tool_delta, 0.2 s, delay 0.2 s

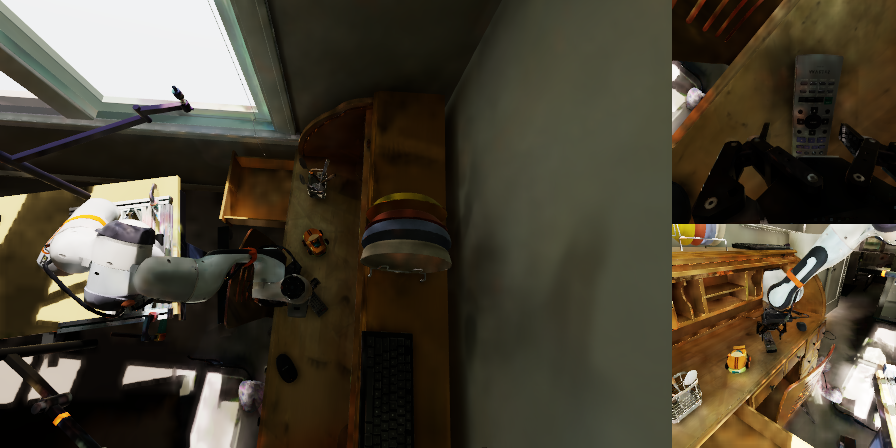R -129 1244 69, -2 100 -1, 77 2 64, 84. Camera 1270, 0 96 28, 100 0 0

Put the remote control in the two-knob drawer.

R492509512498499500499
